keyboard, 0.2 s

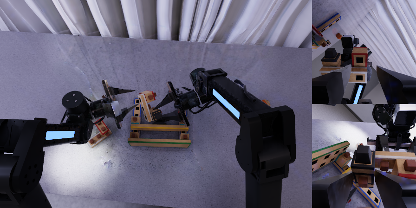R -4 578 236, -91 34 -24, -40 -58 71, 33. L -89 553 282, 92 8 38, -25 -61 75, 47. Camera 709, -2 91 42, 100 2 0

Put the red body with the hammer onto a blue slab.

R> x16 L> x1
